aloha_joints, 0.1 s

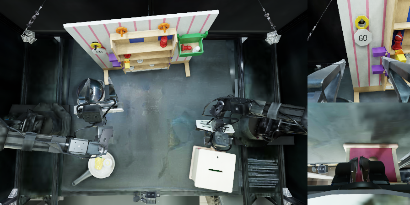R joints -23 -4 58 56 64 -142, -70 -243 67, -75 13 -65, -16 -99 -1, 0. L joints -12 2 30 78 102 -123, 149 172 262, 100 7 -5, 7 -100 -2, 58. Camera 15 -2 855, 11 -1 -99, 0 -100 1
[-0.213, 0.036, 0.532, 1.360, 1.776, -2.145, 0.99, -0.404, -0.065, 1.010, 0.971, 1.123, -2.482, 0.00]

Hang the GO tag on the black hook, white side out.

[-0.218, 0.036, 0.519, 1.359, 1.775, -2.148, 1.00, -0.404, -0.065, 1.010, 0.971, 1.123, -2.482, 0.00]
